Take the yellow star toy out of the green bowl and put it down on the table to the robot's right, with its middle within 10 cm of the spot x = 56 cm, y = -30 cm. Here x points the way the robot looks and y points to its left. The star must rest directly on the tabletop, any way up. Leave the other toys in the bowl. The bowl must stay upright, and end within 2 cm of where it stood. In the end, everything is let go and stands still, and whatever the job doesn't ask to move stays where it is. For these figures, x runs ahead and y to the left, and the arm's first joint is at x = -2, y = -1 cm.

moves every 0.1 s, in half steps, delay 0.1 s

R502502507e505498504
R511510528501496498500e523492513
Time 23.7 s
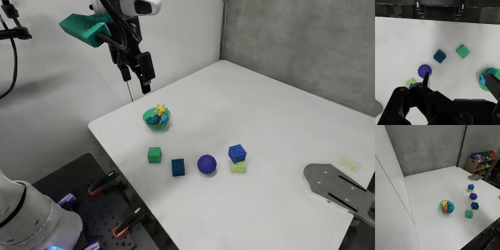C543 R467567357499600499429500570088e384485271

R521524558503490497500e550482528
R533542598504484495500e579474551
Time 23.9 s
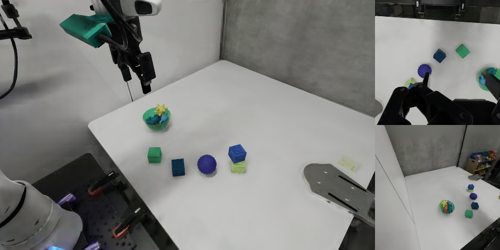C543 R468568358500600500428500570088e385485272

R542562634504478493500e609470580
R548584665502474492500e628472614
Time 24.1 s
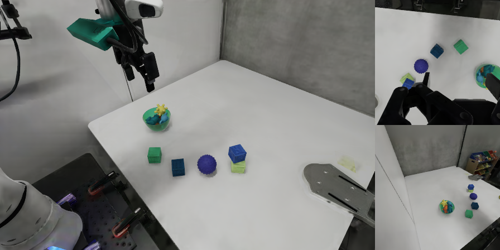C543 R469571365502600502426500567088e390483274

R545608691501470490500e638480648
R535632711500468485500e633496680
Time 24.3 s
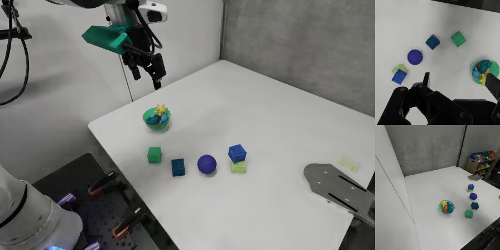C543 R471576376504600505421500561088e397481280

R522654722499466481500e618516706
R516616662497476487500e580520661
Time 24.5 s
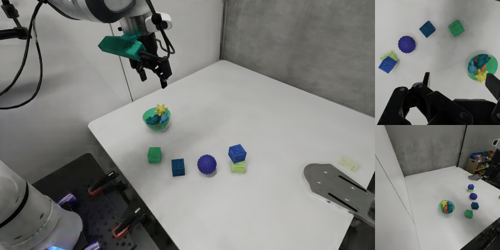C543 R472583387506600506417502556088e404480288

R501626662498474485500e562538668
R487636667501470482500e542554673
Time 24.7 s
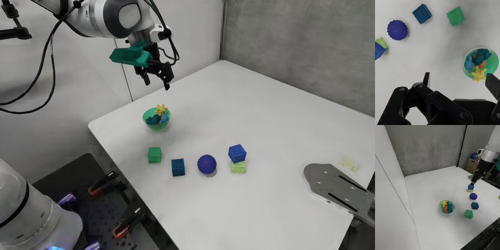C543 R472597403510599507412506547088e412482304

R467654680503462474500e517574689
R445672678504458472500e494590697
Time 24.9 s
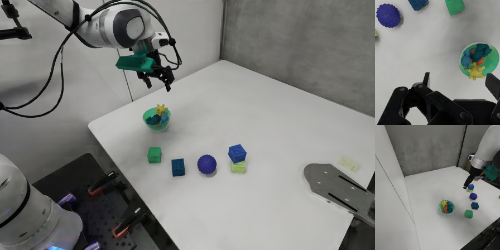C543 R470606414513599509409508540088e415485315

R437676663502458471500e473604690
R439664641503460474500e460608667
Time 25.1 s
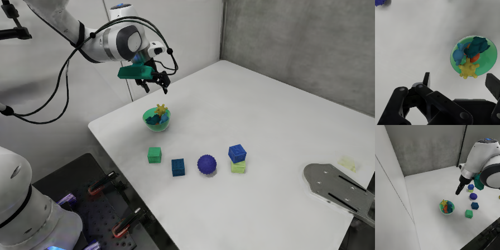C543 R465615424517598511406512532088e416489325

R447638616504464476500e457602635
R462604591504470478500e460586601
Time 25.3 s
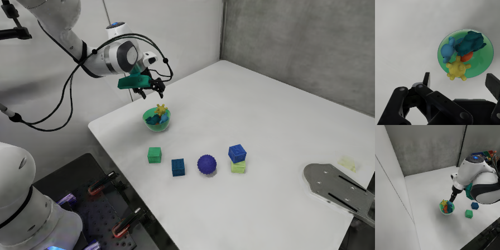C543 R456632436521597515404518519088e412498340

R483564564504480485500e469560566
R501528542503488488500e482536536
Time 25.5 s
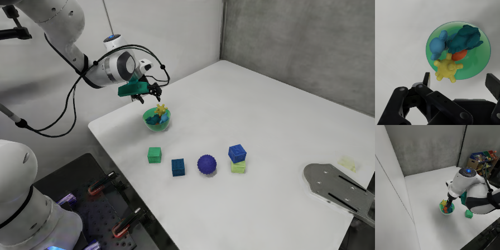C543 R452641441524596517403522511088e409504348

R513504527502496492500
R516490519502498494500
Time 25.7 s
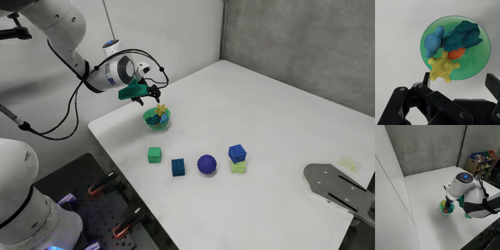C543 R451644444525595518403524509088e408507351

R513488514
R510492509
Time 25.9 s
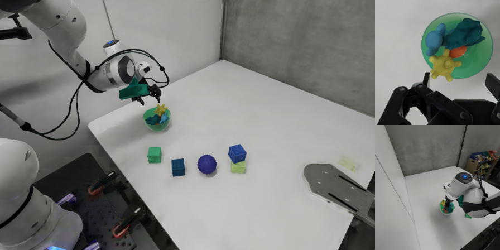C543 R452644445526595519403525509088e408507351

R509494507
R505496505
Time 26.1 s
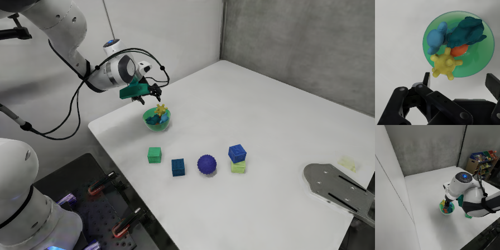C543 R452643445526595519404525509088e408507351

R503498503
hold
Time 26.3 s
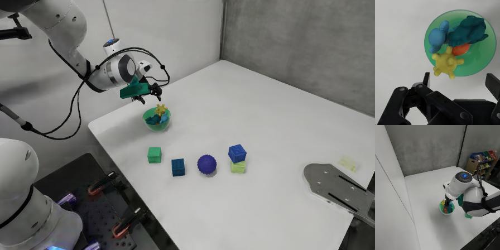C543 R453643445527594519404526508088e408507351

hold
hold
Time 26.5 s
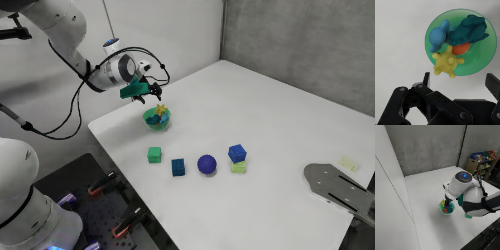C543 R453643446527594519404526508088e407507351

hold
hold
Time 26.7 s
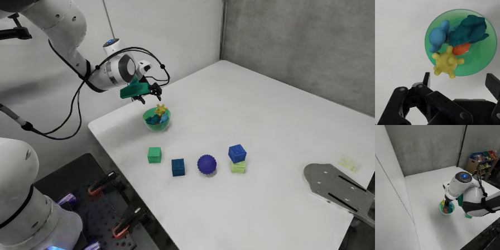C543 R453643446527594519404526508088e407507351

hold
hold
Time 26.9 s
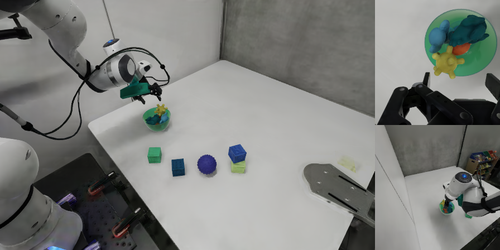C543 R453643446527594519404526508088e407507351

R511522507
R519544514500504500500
R528566520
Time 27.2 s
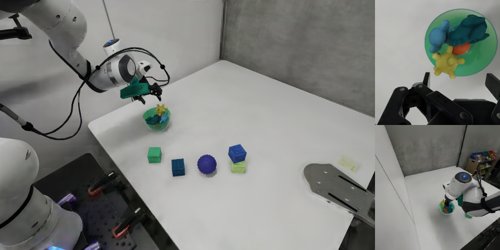C543 R453644446528594519404527508088e407508352

R531576523502506501500
R527564524
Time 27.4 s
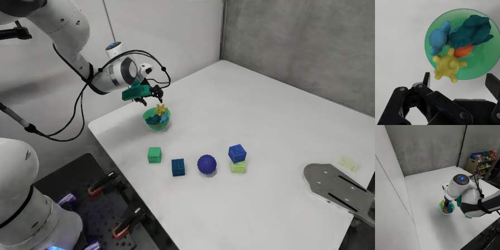C543 R454646446528594518404527509088e407510354

R520558524503504503500
R515548523505502504500
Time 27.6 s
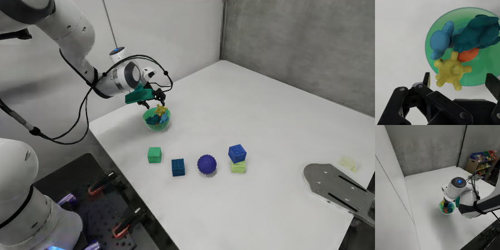C543 R457653447530594516405528510088e408515357

R511540522505502505500
R507536519507502506500
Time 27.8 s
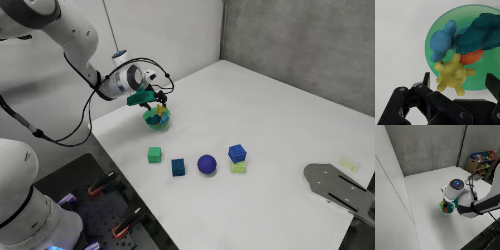C543 R458655448530594516405529510088e408517359

R505530518507502506500
R504528516507502506500
